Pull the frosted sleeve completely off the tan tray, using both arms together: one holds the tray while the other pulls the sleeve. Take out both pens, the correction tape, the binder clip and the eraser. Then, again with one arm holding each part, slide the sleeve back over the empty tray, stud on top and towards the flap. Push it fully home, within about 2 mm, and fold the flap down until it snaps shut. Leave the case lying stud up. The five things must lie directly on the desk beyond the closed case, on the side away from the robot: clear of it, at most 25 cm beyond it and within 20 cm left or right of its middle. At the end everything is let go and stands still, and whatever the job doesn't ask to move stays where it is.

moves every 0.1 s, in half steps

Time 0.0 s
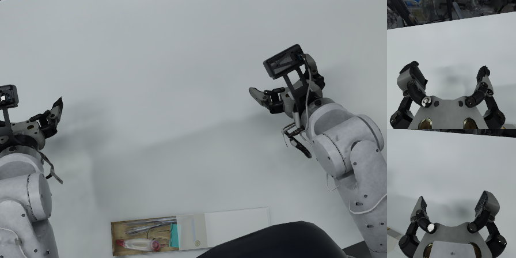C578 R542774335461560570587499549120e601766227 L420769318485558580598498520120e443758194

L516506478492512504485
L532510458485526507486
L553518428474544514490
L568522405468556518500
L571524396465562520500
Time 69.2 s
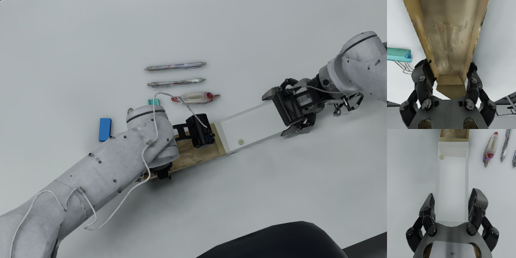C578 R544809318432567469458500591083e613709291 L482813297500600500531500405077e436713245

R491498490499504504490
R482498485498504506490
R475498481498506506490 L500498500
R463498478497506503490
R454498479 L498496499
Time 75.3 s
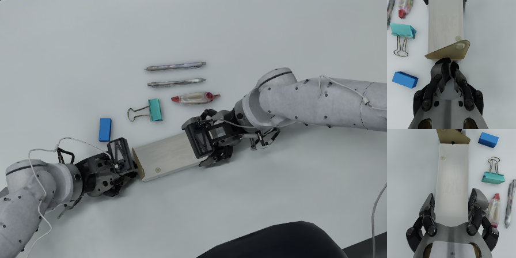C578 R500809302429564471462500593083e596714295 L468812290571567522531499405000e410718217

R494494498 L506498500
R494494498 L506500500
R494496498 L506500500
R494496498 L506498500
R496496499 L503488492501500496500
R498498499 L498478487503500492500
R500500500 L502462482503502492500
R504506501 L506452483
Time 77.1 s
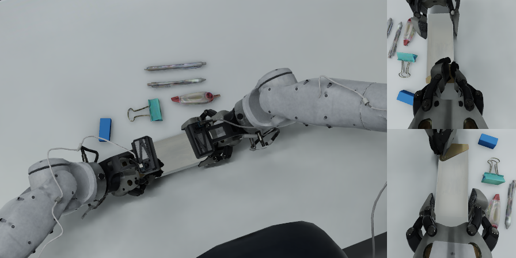C578 R499809302428563471462500593083e596714295 L483803290574563523530499405000e409716217

L496508499
L496508499
L497508497
L495508496
L495508496
L495508496
R500500500499500502515 L497498497499500502525
R500500500499500502515 L497488497499500502525
R504488501502500501512 L489464496500498500519
R508474503 L482446496
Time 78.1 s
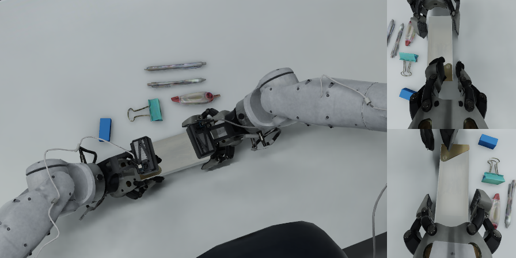C578 R500808301428563471462500593097e598713295 L482799289574564523530499405024e407714215

R522442510 L460450492
R538422513 L443462486
R565430525 L432472482
R585448530 L432472482
R594460534e577484468 L435474481
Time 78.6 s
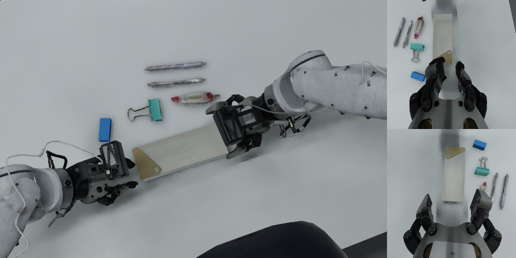C578 R513794305428563470462500592097e611704292 L470791285574563523530499405024e402707207

R589460532e570488465 L436476484
R561468526 L453482488
R538478518 L469488493
R517490506 L486494497
R505496504 L494496500
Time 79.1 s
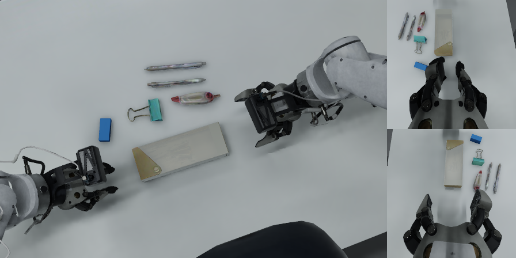C578 R527788310428563471462500593097e622702287 L460787282574564523530499405024e400704202

hold
hold
hold
hold
hold
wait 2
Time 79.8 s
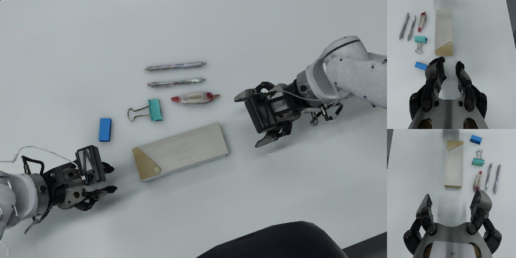C578 R527788310428563471462499593097e621702287 L460787282574564523530500405024e400704202

hold
hold
hold
hold
hold
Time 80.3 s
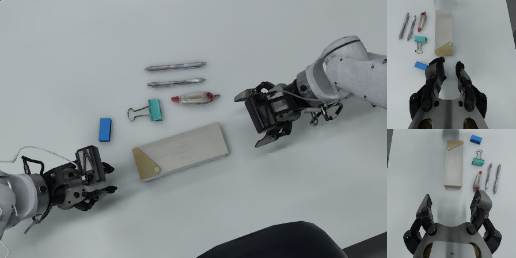C578 R527788310428563471462499593097e621702287 L460787282574564523530499405024e400704202

hold
hold
hold
hold
hold
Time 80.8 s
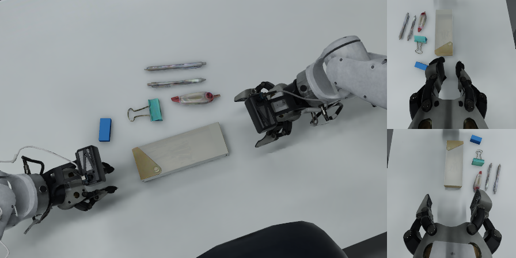C578 R527788310428563471462499593097e621702287 L460787282574564523530499405024e400704202

done
